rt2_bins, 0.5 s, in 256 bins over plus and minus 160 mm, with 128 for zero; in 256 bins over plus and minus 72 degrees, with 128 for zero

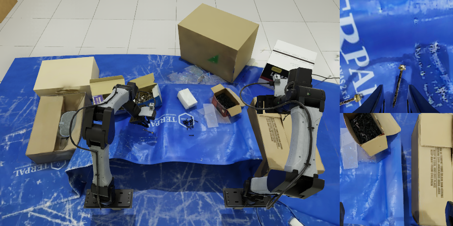R 282 -360 304, 48 -1 -88, -3 -100 -1, 98. L 349 151 59, -19 -50 -85, -97 22 8, 23. Camera -185 32 988, 54 0 -84, 0 -100 -1

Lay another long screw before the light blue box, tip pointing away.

0 128 128 128 128 128 128 0 127 123 138 164 132 209 193
